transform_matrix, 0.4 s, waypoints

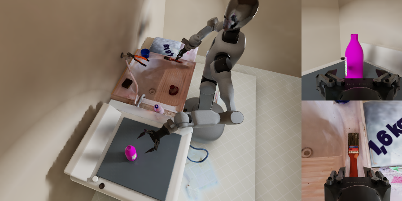R 363 -191 31, 47 -3 -88, -6 -100 0, 47. L 351 856 251, 66 72 -22, 74 -68 0, 102. Camera 185 1154 1261, 18 -52 -84, -95 -32 0
right matrix: 0.881 -0.060 0.469 0.363 -0.052 -0.998 -0.030 -0.191 0.470 0.002 -0.883 0.031; gripper: 0.047
left matrix: 0.147 0.738 0.659 0.351 0.166 -0.675 0.719 0.856 0.975 0.004 -0.222 0.251; gripper: 0.102

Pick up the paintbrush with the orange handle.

right matrix: 0.881 -0.056 0.470 0.380 -0.048 -0.998 -0.028 -0.189 0.471 0.002 -0.882 0.015; gripper: 0.046
left matrix: 0.147 0.737 0.659 0.350 0.166 -0.675 0.719 0.856 0.975 0.004 -0.221 0.251
